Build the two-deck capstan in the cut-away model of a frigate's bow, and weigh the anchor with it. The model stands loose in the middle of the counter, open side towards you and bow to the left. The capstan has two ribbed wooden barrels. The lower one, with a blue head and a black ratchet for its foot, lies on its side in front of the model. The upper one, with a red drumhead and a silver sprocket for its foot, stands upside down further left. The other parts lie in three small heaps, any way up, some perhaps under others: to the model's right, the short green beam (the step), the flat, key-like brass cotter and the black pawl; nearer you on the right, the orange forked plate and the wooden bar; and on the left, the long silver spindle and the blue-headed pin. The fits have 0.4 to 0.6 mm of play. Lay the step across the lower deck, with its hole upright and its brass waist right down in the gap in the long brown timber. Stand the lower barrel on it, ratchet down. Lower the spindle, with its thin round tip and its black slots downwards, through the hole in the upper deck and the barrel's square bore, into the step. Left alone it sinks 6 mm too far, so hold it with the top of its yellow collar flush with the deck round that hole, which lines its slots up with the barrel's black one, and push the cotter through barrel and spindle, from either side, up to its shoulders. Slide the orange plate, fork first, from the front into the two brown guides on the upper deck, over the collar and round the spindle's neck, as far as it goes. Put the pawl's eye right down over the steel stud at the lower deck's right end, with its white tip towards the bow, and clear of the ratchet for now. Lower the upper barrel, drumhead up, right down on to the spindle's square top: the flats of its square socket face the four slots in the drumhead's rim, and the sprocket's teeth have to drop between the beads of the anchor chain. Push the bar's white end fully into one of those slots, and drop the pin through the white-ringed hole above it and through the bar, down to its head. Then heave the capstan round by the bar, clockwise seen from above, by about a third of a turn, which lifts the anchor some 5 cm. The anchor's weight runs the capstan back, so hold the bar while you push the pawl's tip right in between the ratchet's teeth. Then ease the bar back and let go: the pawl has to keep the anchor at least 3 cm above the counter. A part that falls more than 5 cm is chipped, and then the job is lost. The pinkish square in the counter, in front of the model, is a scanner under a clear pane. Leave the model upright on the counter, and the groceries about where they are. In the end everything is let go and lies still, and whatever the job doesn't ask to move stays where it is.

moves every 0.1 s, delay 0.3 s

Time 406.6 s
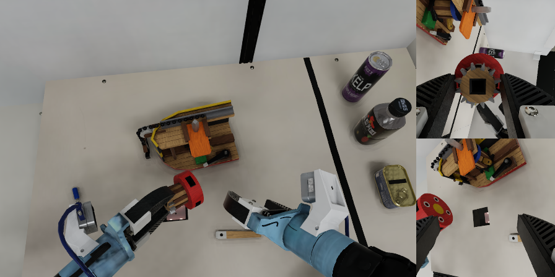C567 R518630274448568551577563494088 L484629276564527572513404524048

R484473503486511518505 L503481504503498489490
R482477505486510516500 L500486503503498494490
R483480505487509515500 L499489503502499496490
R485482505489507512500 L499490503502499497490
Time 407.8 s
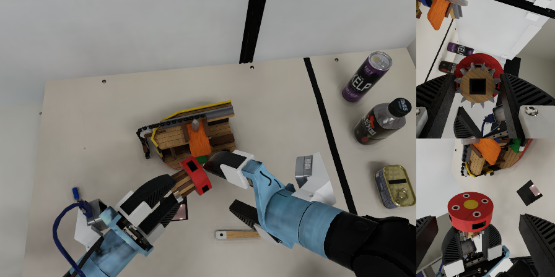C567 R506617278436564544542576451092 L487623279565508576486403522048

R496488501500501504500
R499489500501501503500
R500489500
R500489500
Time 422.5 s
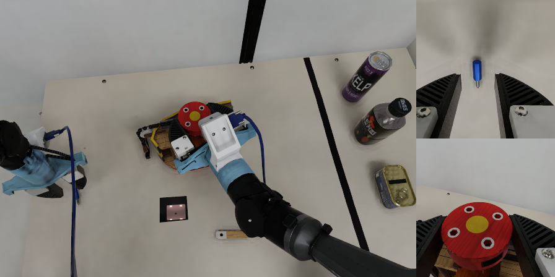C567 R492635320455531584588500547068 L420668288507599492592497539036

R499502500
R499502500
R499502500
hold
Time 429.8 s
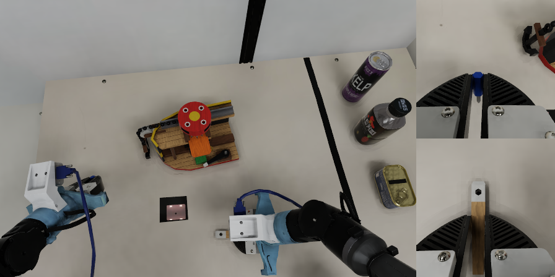C567 R517676263452588500498499600014 L437660292513573567597477506011

R502502499 L529454506529502502490
R502502499 L529452504527500502490
R501502499 L521460504521499501490
R501502499 L519463502517497502490
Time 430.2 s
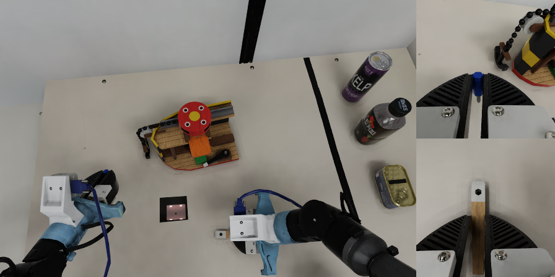C567 R517676263452588500498499600014 L447653293516553583598480493011

R502502498 L522463500515496503490
R501502498 L524461499515495503490
R501502498 L515467500512495501490
R501502498 L511470500509494501490
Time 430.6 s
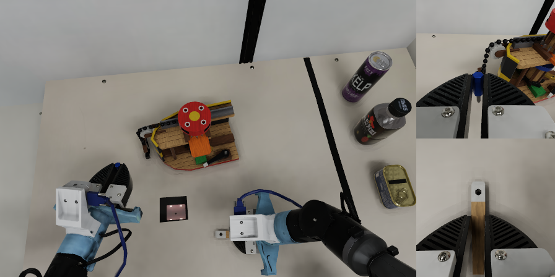C567 R517676263452588500498499600014 L456643294516535592598487487011

R502502498 L511472499506494501490
R501502498 L512473498505494501490
R501502498 L509476498505494501490
R501502498 L506479498504495500490
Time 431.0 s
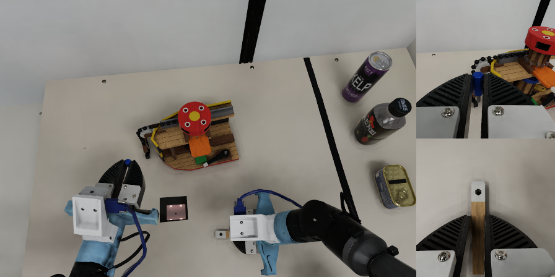C567 R517676263452588500498499600014 L462636294511526596599494490011

R501502498 L504481498503496499490
R501502498 L504482498503496499490
R501502498 L505483498503496499490
R501502498 L505483499503496499490
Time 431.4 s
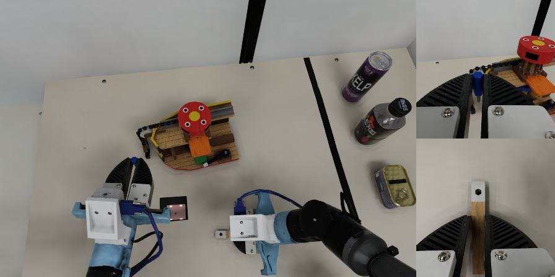C567 R517676263452588500498499600014 L466631293506523597600499494011

R501502498 L504483499503497498490
R501502498 L502486499502498498490
R501502498 L500488499502498497490
R501502498 L499490499501499497490
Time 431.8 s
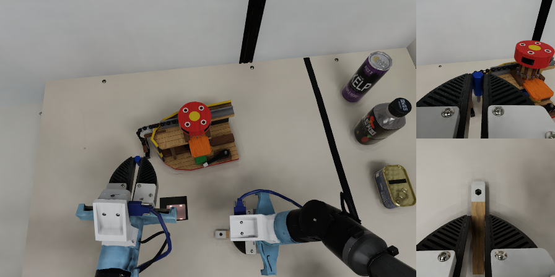C567 R517676263452588500498499600014 L468629293503521598600502497011

R501502498 L499490499501499496490
R501502498 L500490499501499496490
R502502498 L500489499502499496490
R502502498 L500490499502499497490
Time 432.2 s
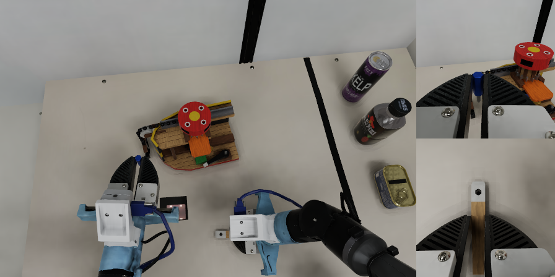C567 R517676263452588500498499600014 L468628293502521598600503498011

R501502498 L499492500
R501502498 L499495500
R501502498 L499497500
R501502498
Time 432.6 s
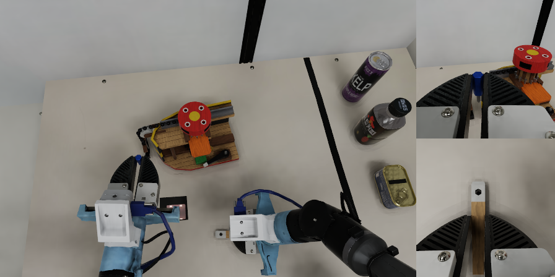C567 R517676263452588500499499600014 L469627293501520598600501498011

R502502498
R501502498
R501502498
R501489499
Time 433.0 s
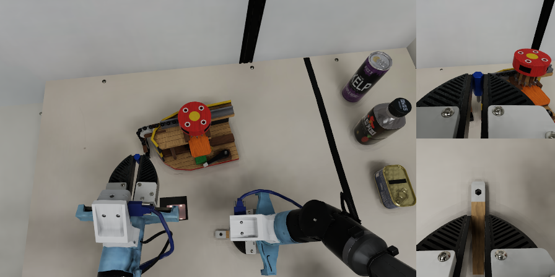C567 R517676263452588500499499600014 L468626293501519598600500499011

R500476500
R500464512501505499490
R497454524502508501490
R496448537503515502490
R497446543503518502490
R498445546503521501490
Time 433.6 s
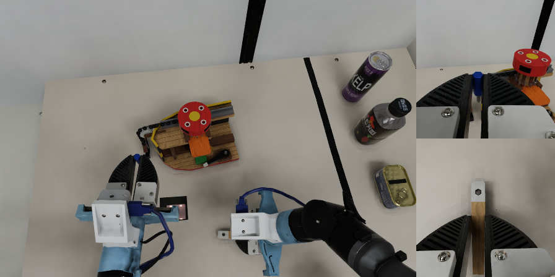C567 R519671264454589500502502600014 L468626293501519598600500499011

R499445547502521501490
R500445547502522501490
R500445546502522501490
R500447545502521501490
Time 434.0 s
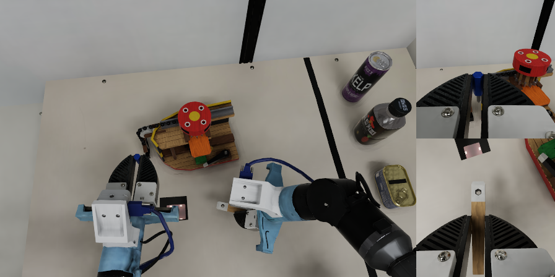C567 R518657277455589510523501597014 L468626293501519598600500499011

R500448544502521501490
R498459536501516500490
R496470527501511500490
R495479518501506500490
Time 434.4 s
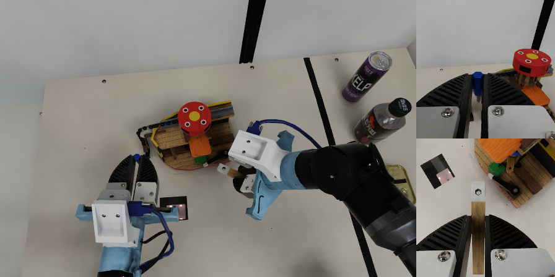C567 R517642291458588521545501589014 L468626293501519598600500499011

R495483512502503500490
R493485509
R492487507
R491488507503500501490
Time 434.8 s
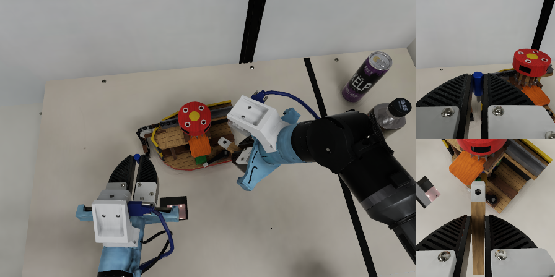C567 R516636300462589525558501582014 L468626293501519598600500499011

R491488508503500501490
R490488509504499501490
R491487509504499501490
R493486508504499501490
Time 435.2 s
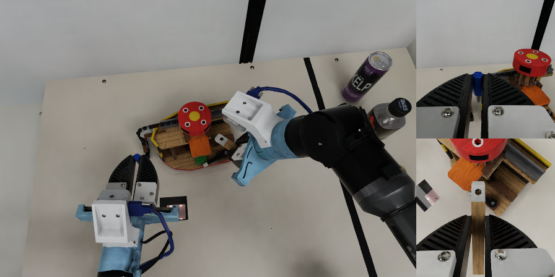C567 R515636301462589525558502581014 L468626293501519598600500499011

R495485508505500501490
R496485506505500501490
R497486505505500501490
R497485506505499501490
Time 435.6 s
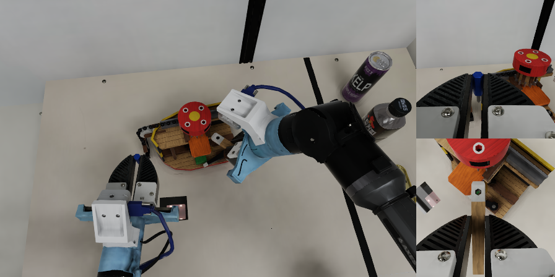C567 R513637302463590524558503581014 L468626293501519598600500499011

R497485506505499501490
R497487505504499501490
R498491502
R499495500
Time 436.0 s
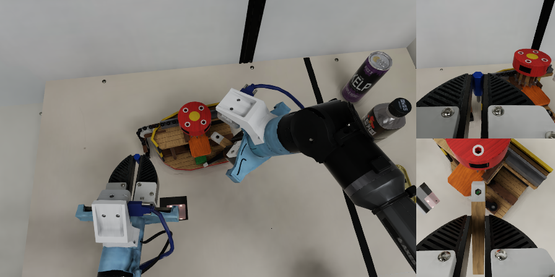C567 R513636303463589525558502581014 L468626293501519598600500499011

R500497500
R500497500
R500498500
hold
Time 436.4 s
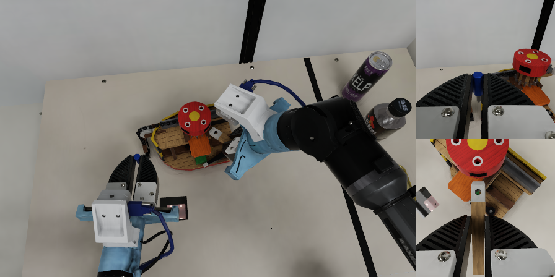C567 R512634304462589527558500582014 L468626293501519598600500499011

hold
hold
hold
R499500500
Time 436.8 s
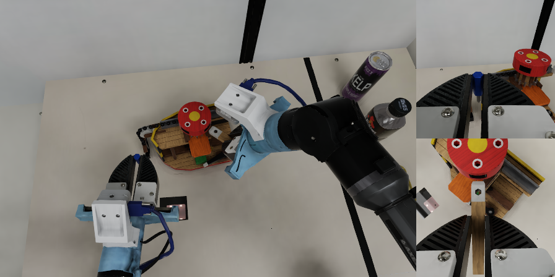C567 R512633304462588527558500582014 L468626293501519598600500499011

R497500501
R496500503
R495501504
R494503504
R494506504
R494507504
R492506505
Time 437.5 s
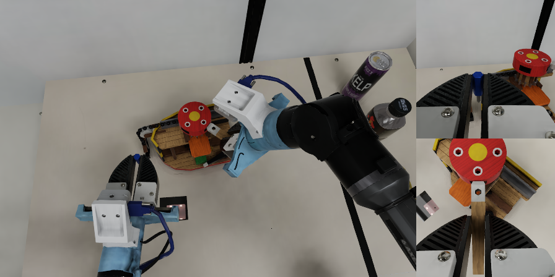C567 R511632305461587529557499582014 L468626293501519598600500499011

R493506505
R493506505
R493506505
R493506504
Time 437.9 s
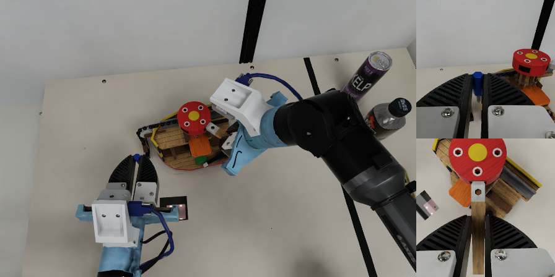C567 R510631305463588528557498582014 L468626293501519598600500499011

R493506504
R493506505
R494505504
R494503504
R498499502
R502499498
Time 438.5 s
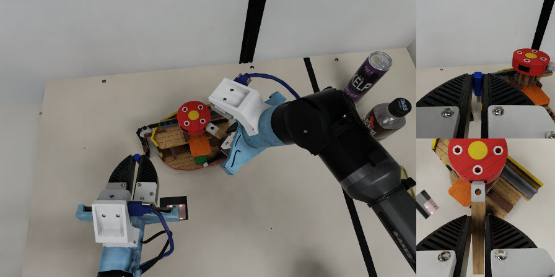C567 R510633306463589527557499582014 L468626293501519598600500499011

R503499497
R503499497
R502500497
R502500497
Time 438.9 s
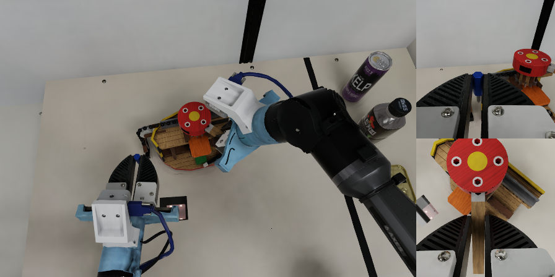C567 R508633307462588528557499582014 L468626293501519598600500499011

R502500497
R502500497
R502499498
hold
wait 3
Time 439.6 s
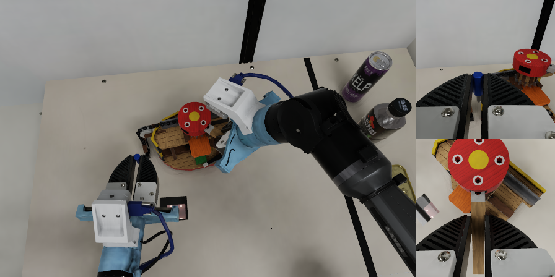C567 R508633307462588527557499582014 L468626293501519598600500499011

R498500502
R496500504
R494500505
R492500507
R490500508
R489500509
R491500507
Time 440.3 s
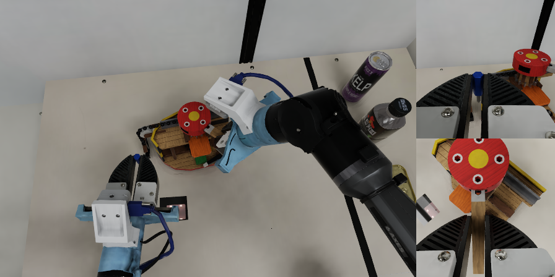C567 R508633307462588527558500582014 L468626293501519598600500499011

R494500506
R495500505
R495500505
R496500505
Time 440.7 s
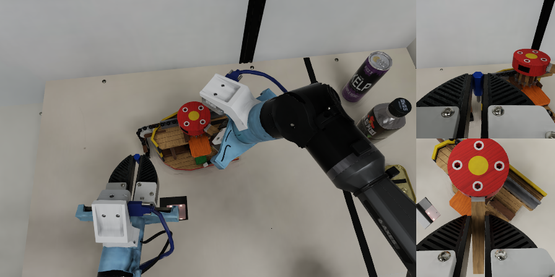C567 R506633308462589526558501581014 L468626293501519598600500499011

R496500505
R496500504
R497500503
R498500502
R499500502
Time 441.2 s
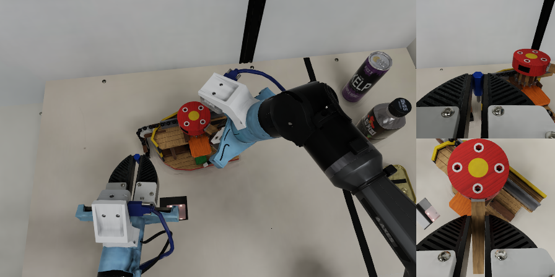C567 R506633308462589526558500582014 L468626293501519598600500499011

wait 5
R500500501501501501514
R500500501501501501512 L499499500
R500500501500501501510
R502503496
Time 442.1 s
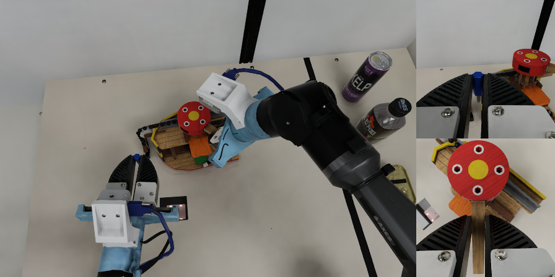C567 R505633309462589527558500582015 L468626293501519598600500499011

R506498492 L510491506
R509492490 L521482511500501500490
R511487489 L531476516
R509486493 L525486512
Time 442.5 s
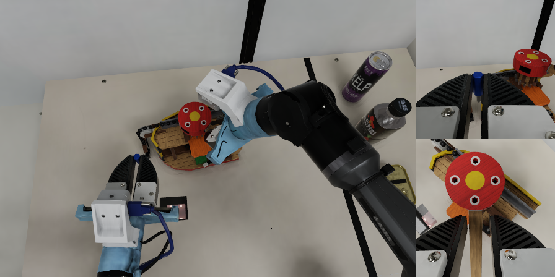C567 R504632310461587530558498581025 L469625293501519598600500499011

R515484495502500503500 L528492513499503501490
R521484495503501505500 L532494516499503501490
R526484494503500506500 L539492520
R519488495503500505500 L530495514
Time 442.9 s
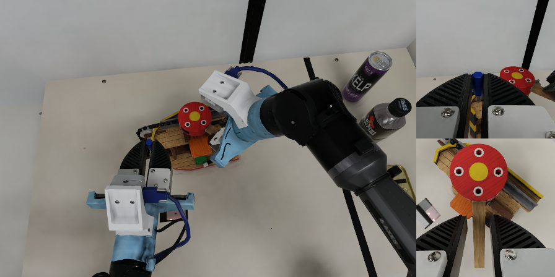C567 R506631308462588527558500582025 L476617297502517599600499498011

R524492496504499507511 L531501515499502501490
R531494496506499509511 L534507518500502501490
R537494497508499510507 L538508521
R539496498510499510508 L531510522500503501490
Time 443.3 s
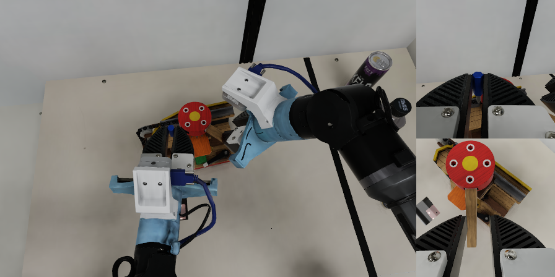C567 R513627307457585530559501581027 L485614302504516599600499497011

R538498498511499510508 L522508523500503501490
R535500498511500509505 L515507522
R523499498508499507500 L511505516
R518499497507499506507 L508506509
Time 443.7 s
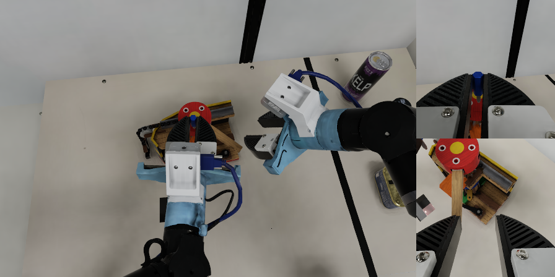C567 R525627307448578536559502581040 L494616309504517599600500496011

R516500495506499505507 L507507505
R515501493505499505505 L507507503
R512501492504499504500 L506507503
R508500492503498504500 L505507503
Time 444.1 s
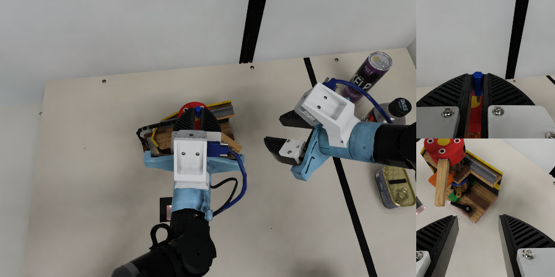C567 R534628307443570543560500580047 L496618313504517598600501496011

R506500492503498503500 L505507502
R505500493503498503500 L505508502
R505499493503498503500 L505508502
R505499493503498504500 L504509502
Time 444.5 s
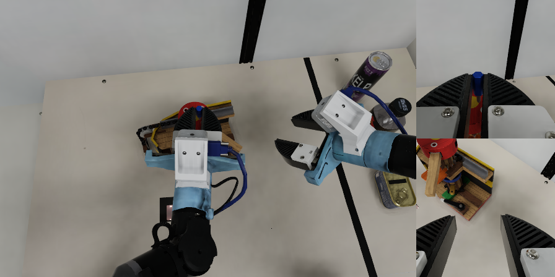C567 R539629307441566547561498579050 L496619314504516599600500496011

R503498493502498503500 L504508501
R500498493501498503500 L504508501
R497497494500498502500 L504507501
R496497494 L504507501
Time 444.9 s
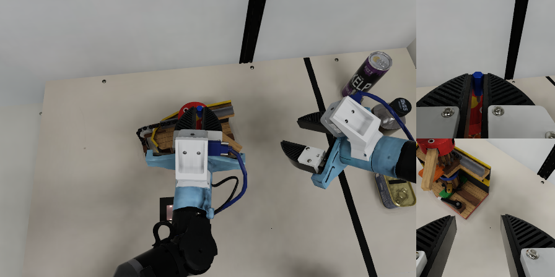C567 R542630307440563549561497579050 L496619314504516599600500496011

R496497494 L504507501
R496497494 L504507501
R497497495 L504506500
R498498497 L502503500
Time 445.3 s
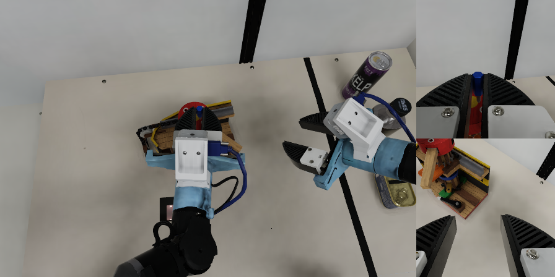C567 R542630307440563549561497579050 L497619314504516599600500496011

hold
hold
hold
hold
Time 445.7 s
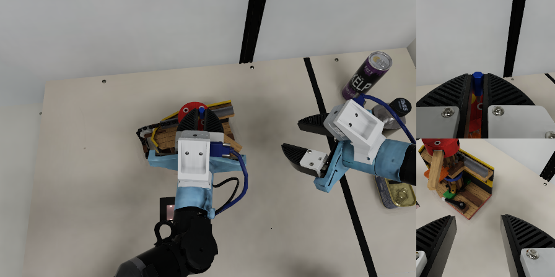C567 R541629305438562548560498580050 L497621314506517598600500494011

L502501499
L504501498
L503501498
L502499499
L501498498
L501498498
L501498498
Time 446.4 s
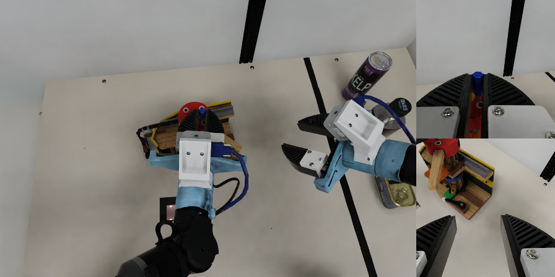C567 R541629305438562548560498580050 L498622314506517598600501494011

L501497498
L501498499
L500498500
hold
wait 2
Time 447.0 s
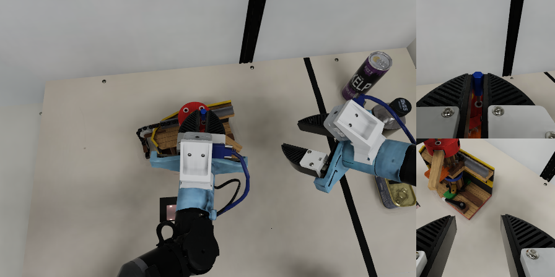C567 R541629305438562548560498580050 L498622314506517598600501494011

hold
hold
hold
L500502500
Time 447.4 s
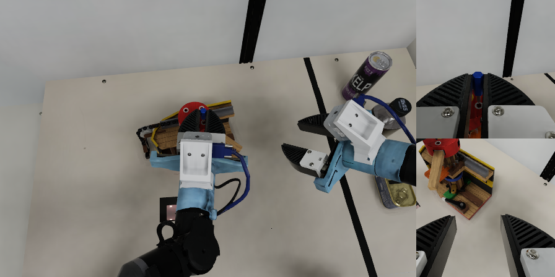C567 R541629305438562548560498580050 L498621314506517598600501494011

L500504500499500502490
L500506500
L500506500499500503490
L500506499
L500506499
L500506499499501502490
L500507500
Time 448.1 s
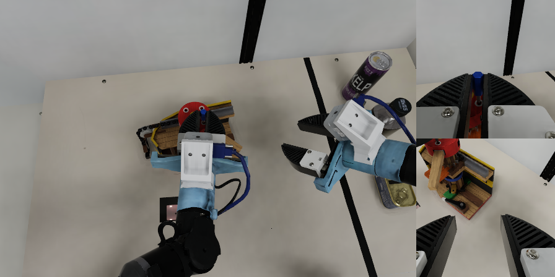C567 R541629305438562548560498580050 L498623314505518598600502495011

L500506500
L500506500
L499505499
L499505499
L500503500
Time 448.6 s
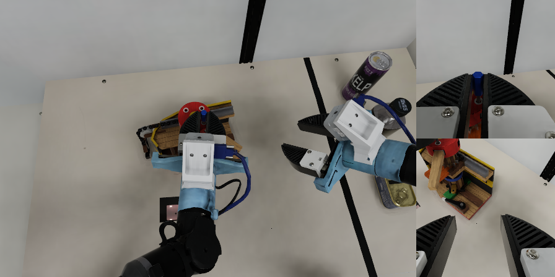C567 R541629305438562548560498580050 L498624314505518598600502495011

hold
hold
hold
hold
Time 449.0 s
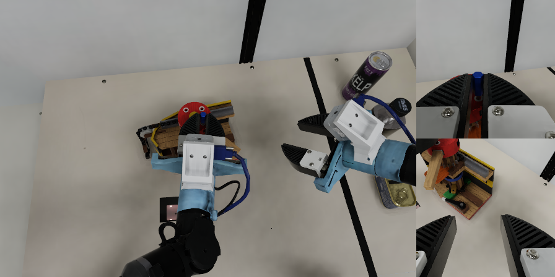C567 R541629305438562548560498580050 L498625314505519598600503494011

hold
L500501500
L499503500501500498490
L499504500502500497490
L499506499502499496490
L499507500501499497490
L498507500
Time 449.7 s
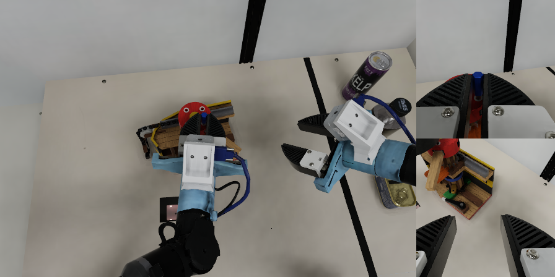C567 R541629305438562548560498580050 L498625314506518598600503493011

L498504500
L498503500
L498503500
L498503500
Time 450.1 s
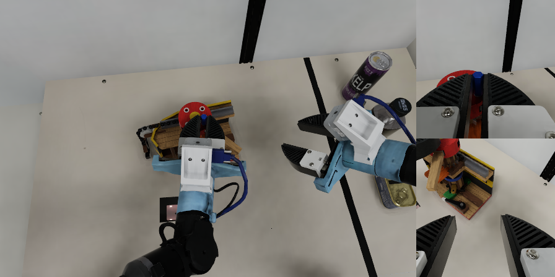C567 R541629305438562548560498580050 L498627314507517598600501493011

L498503500
L498503500
L499503500
L499503500
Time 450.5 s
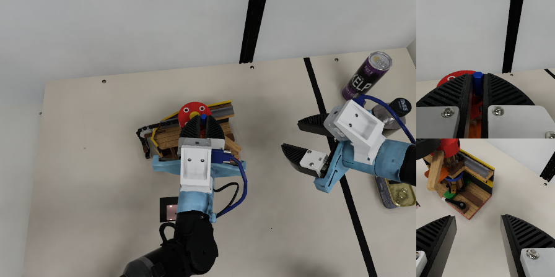C567 R541629305438562548560498580050 L498627314506516598600500493011

L499502500
L499502500
L499502500
L499502500
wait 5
L500501500
L500500500
L500500500500500500514
L500500500500500500510
L501500500500500500508
L502495501
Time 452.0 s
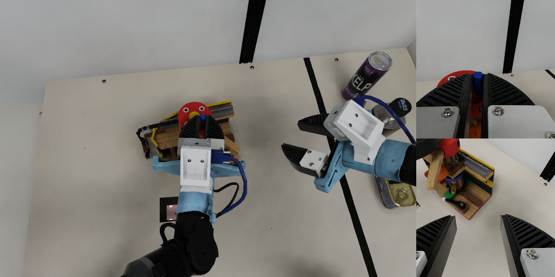C567 R541629305438562548560498580050 L498627314506516599600500494012

L502495501
L502496500
L502496500
L501496501
L501493490501502499500
L500490478501504499500
L501489476503511499500
L502488480504517499500
L505488487504522498496
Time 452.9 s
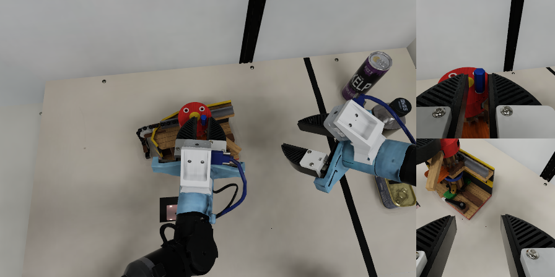C567 R541629305438562548560498580050 L498628313506517598600502493020

L508487490504525497500
L510486492501525497495
L512486491499525497500
L515485493495524499500
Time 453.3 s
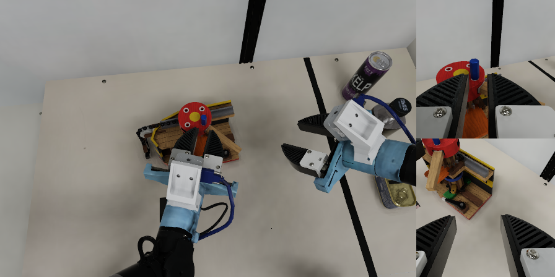C567 R541629305438562548560498580050 L499627307524516596597501476018

L517486494492523500500
L519487496488521503495
L521486499486518505495
L521487502484513509495
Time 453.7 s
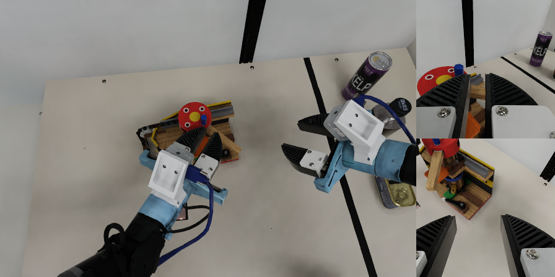C567 R541629305438562548560498580050 L502626305548520585587496451015

L519490504483509511500
L518497506483505513500
L517505506482502514500
L514509507483500517500
